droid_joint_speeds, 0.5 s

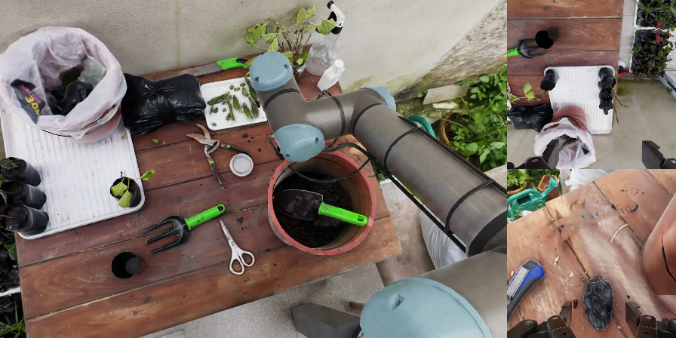R joints 92 -66 104 -115 -108 -55, 526 -239 51, -19 -32 -93, -86 51 0, 62. L joints 72 -127 111 -103 -83 -16, 373 359 433, 49 -2 -87, 1 100 -2, 88. Camera 282 46 885, 23 -19 -95, -26 -96 13

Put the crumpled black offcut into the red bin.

[-0.02, 0.04, 0.05, -0.10, 0.00, -0.02, 0.34, 0.00, 0.00, 0.00, 0.00, 0.00, 0.00, 0.00]
